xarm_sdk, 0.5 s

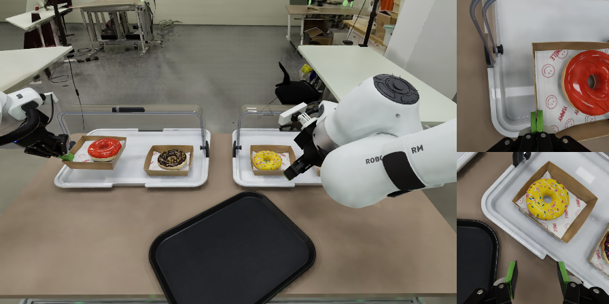R 463 -194 104, 44 19 -88, 60 -79 14, 57. L 526 446 97, 34 -27 -90, -3 -96 28, 2. Camera -44 -3 566, 78 -1 -62, -1 -100 1
right.set_servo_cartesian([463.4, -194.4, 103.8, 171.2, -27.4, 41.3])
right.set_gripper_position(553)
left.set_servo_cartesian([525.7, 446.4, 96.7, 163.0, -19.4, 4.1])
left.set_gripper_position(23)

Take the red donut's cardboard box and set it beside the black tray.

right.set_servo_cartesian([451.9, -174.2, 124.2, 176.1, -25.0, 33.7])
right.set_gripper_position(154)
left.set_servo_cartesian([493.7, 425.1, 152.9, 163.0, -19.3, 4.2])
left.set_gripper_position(4)
